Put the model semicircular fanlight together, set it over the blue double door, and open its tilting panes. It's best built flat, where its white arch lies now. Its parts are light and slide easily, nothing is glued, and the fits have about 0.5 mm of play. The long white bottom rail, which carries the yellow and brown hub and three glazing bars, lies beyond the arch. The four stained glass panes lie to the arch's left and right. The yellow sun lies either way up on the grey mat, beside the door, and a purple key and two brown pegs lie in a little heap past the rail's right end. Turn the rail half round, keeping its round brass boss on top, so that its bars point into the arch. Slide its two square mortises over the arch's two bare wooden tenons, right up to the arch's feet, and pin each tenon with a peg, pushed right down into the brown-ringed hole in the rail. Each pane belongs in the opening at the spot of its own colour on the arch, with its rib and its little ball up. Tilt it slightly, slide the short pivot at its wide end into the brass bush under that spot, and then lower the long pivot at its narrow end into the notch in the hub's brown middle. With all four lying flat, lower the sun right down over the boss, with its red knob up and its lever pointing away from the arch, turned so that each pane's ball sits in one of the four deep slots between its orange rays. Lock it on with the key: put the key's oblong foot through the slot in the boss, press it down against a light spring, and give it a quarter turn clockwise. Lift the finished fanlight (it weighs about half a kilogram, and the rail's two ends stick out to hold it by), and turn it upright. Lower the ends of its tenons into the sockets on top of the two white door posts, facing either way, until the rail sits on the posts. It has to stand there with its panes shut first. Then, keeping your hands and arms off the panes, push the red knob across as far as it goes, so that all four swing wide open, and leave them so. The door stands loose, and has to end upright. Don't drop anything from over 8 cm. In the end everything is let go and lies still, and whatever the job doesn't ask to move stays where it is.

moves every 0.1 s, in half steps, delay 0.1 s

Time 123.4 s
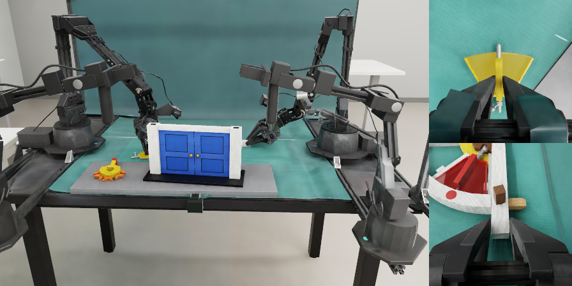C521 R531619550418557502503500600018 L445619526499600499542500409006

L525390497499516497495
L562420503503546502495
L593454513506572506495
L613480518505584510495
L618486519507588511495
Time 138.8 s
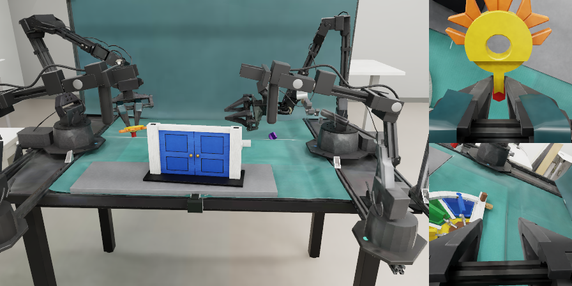C521 R510592554401510504499457590037 L440597520520591463407507465010

R472486497512500515500 L590472605482448435491
R483488497506500509500 L591472608497452440491
R491490495503500507500 L589474611509452447491
R493494493 L602476589525446452491
R494494491 L613482560537438459491
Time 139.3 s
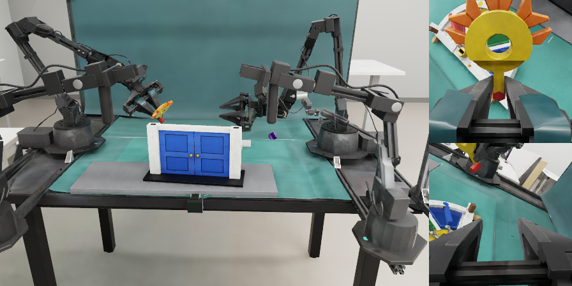C521 R506590554400502506504451587037 L460591542571566475436545438010

R495494492 L579490525526458474491
R495494492 L565484524514472469491
R494494494 L570476520503486457491
R496496495 L601470520502484433491
L611468510486494423491
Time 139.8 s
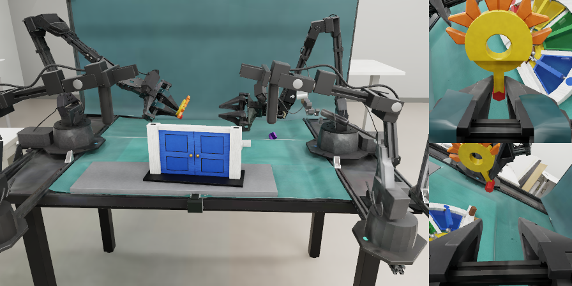C521 R506589554400501505504451587037 L475590549586550505468563429010

L608468503471504418491
L583468502467514435491
L562472510469514451491
L543476510478512467491
L530480509486508477491
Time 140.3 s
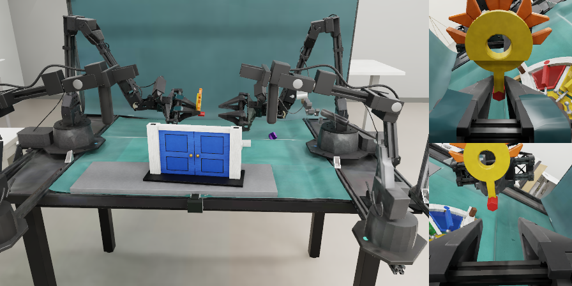C521 R506589553400501505504451587037 L491588550600509497492554416010

L518480509494504487491
L511482509496500491491
L510482511498498492491
L509484512500498493491
L509484512499498494491
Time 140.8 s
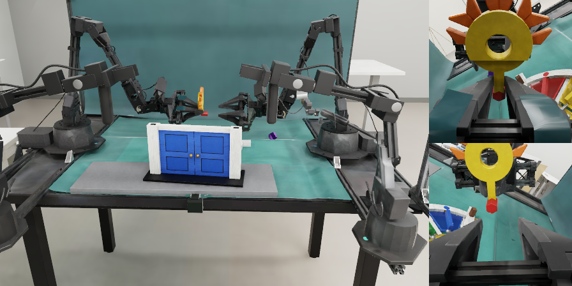C521 R506589553400501505504451587037 L494587550600503493492550414010

L505488510
L504492505
L502494501
L502496501
hold
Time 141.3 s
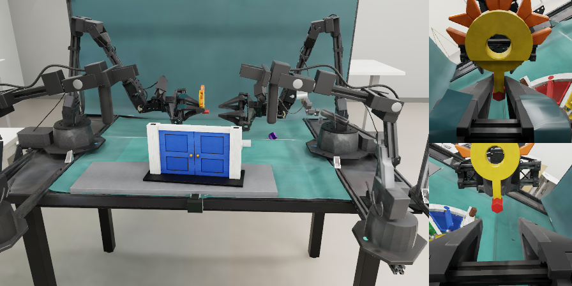C521 R506589553400501505504451587037 L494586551600501493494550414010

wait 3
R488502500
R475502499
R465504500502500501500
R463502498
R476502501
R480502502
